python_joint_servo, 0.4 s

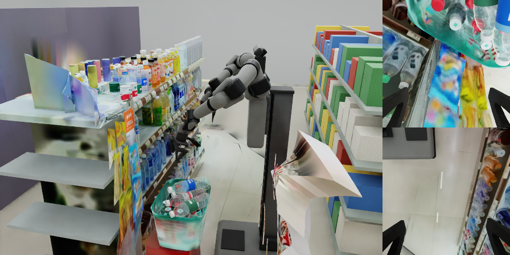R joints -54 74 -74 -142 -6 58 -58, 294 -179 82, -3 1 -100, 100 0 -3, 89. L joints -63 66 -86 -107 -51 -8 -44, 409 251 30, 32 7 -94, -44 89 -9, 89. Camera 97 1851 779, 13 -93 -34, -99 -14 0
right.servo_j([-0.938, 1.284, -1.300, -2.485, -0.098, 1.019, -1.020])
right.gripper.move(0.089)
left.servo_j([-1.101, 1.153, -1.493, -1.860, -0.888, -0.143, -0.760])
left.gripper.move(0.089)

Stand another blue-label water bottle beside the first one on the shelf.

left.servo_j([-1.063, 1.168, -1.443, -1.712, -0.719, -0.374, -0.775])
left.gripper.move(0.090)
